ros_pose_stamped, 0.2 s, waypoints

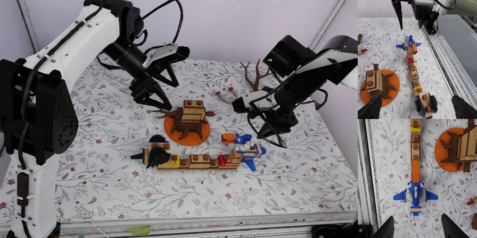R 247 -114 220, 2 25 -97, 100 0 2, 65. L 298 119 272, -32 -77 -55, -95 28 15, 94. Camera -122 206 699, 62 -18 -77, -10 -98 15
right_pose: {position: {x: 0.2466, y: -0.1140, z: 0.2200}, orientation: {x: -0.700, y: -0.703, z: -0.096, w: 0.079}}
right_gripper: {position: 0.0647}
left_pose: {position: {x: 0.2979, y: 0.1188, z: 0.2719}, orientation: {x: 0.556, y: -0.682, z: 0.228, w: 0.417}}
left_gripper: {position: 0.0939}

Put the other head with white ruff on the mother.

right_pose: {position: {x: 0.2447, y: -0.1204, z: 0.2158}, orientation: {x: -0.706, y: -0.698, z: -0.086, w: 0.084}}
right_gripper: {position: 0.0652}
left_pose: {position: {x: 0.3601, y: 0.1264, z: 0.2604}, orientation: {x: 0.680, y: -0.644, z: 0.195, w: 0.290}}
left_gripper: {position: 0.0943}
